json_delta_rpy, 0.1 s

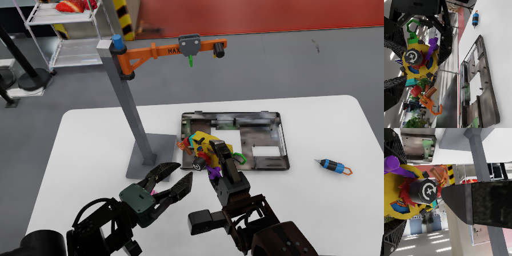R 501 -12 222, 91 38 -18, 23 -9 97, 80. L 429 50 249, 71 -67 -24, 63 75 -21, 40. Camera 144 -2 845, 56 5 -82, 1 -100 -5

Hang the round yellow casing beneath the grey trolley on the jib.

{"right": {"position": {"x": -1.1, "y": -1.0, "z": 0.8}, "rotation": {"roll": -1.6, "pitch": 0.8, "yaw": 3.4}, "grip": 0.40}, "left": {"position": {"x": 0.4, "y": 0.7, "z": -0.8}, "rotation": {"roll": -7.3, "pitch": 7.4, "yaw": 2.2}, "grip": 0.44}}
